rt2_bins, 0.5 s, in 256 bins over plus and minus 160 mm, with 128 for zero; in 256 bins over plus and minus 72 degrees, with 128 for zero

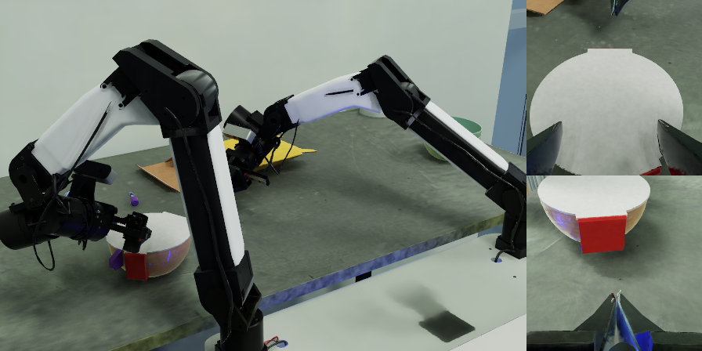R 386 144 72, -28 86 -44, 95 31 1, 0. L 272 358 107, 44 -74 -51, -86 -50 -2, 69. Camera -640 667 592, 78 -49 -38, -53 -85 0

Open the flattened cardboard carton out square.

0 132 31 152 122 126 119 254 200 55 127 138 141 109 52
